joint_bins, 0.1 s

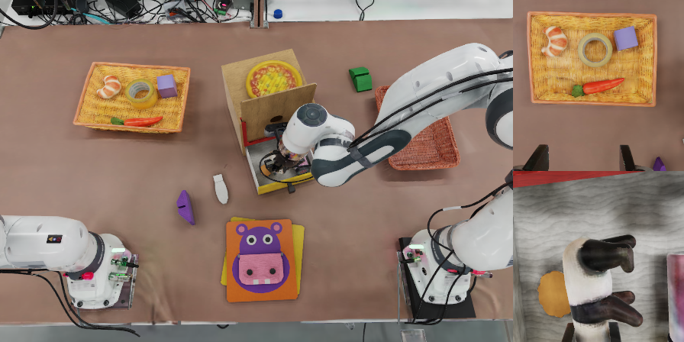R joints 15 27 38 -133 -29 159 63, 272 -53 56, -4 16 -99, 25 -96 -16, 25. L joints -2 -9 -6 -92 0 86 -3, 498 470 535, 3 1 -100, -7 -100 -1, 56. Camera -98 23 1034, 35 0 -94, -1 -100 -1

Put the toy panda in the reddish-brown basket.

120 122 136 126 136 124 122 0 127 123 125 125 128 127 119 168
